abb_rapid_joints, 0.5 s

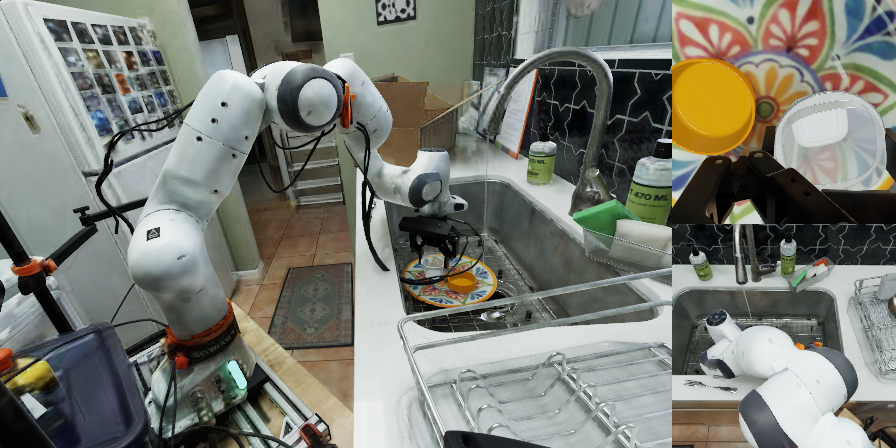R joints -19 39 10 -106 -11 144 -14, 626 -108 86, -1 0 -100, -19 98 0, 75. Camera -93 -593 659, 55 71 -43, 74 -66 -14
MoveAbsJ [-19.1,39.1,9.8,-105.7,-11.1,144.1,-14.3], vmax, fine, tool0;
g_MoveTo 74.6;

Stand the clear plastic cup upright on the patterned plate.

MoveAbsJ [-19.1,39.3,9.8,-105.5,-11.1,144.2,-14.1], vmax, fine, tool0;
g_MoveTo 87.8;
